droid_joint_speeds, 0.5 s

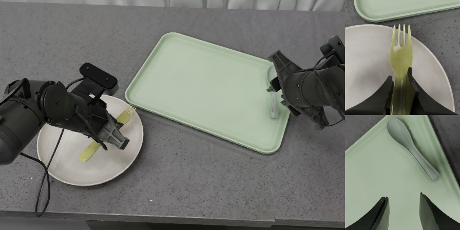R joints 13 94 -83 1 47 62, 433 -185 118, 57 14 -81, -59 -61 -53, 32. L joints -16 90 -73 -14 50 28, 370 151 71, 39 -28 -88, -59 -81 -1, 14. Camera 12 15 638, 57 2 -82, 4 -100 0

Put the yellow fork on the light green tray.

[0.00, 0.00, 0.00, 0.00, 0.00, 0.00, 0.68, -0.34, 0.62, -0.79, 0.87, -0.17, -1.57, 0.90]
